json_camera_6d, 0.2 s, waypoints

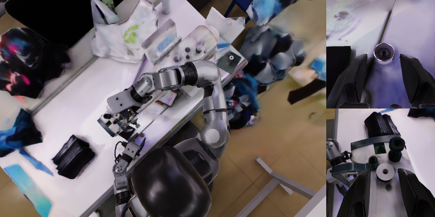R -150 18 542, -68 53 51, -56 -82 12, 30. L -108 138 773, 44 -70 56, 86 52 -3, 38. Camera 792, 0 -7 -100
{"right": {"position": [-0.150, 0.018, 0.542], "rotation": [-0.484, 0.198, -0.852, -0.555, -0.822, 0.124], "gripper": 0.030}, "left": {"position": [-0.108, 0.138, 0.773], "rotation": [0.268, -0.496, -0.826, 0.856, 0.516, -0.032], "gripper": 0.038}}

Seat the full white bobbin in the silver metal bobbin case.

{"right": {"position": [-0.151, 0.019, 0.543], "rotation": [-0.484, 0.188, -0.855, -0.553, -0.822, 0.133], "gripper": 0.024}, "left": {"position": [-0.108, 0.138, 0.775], "rotation": [0.264, -0.500, -0.825, 0.856, 0.515, -0.038], "gripper": 0.032}}
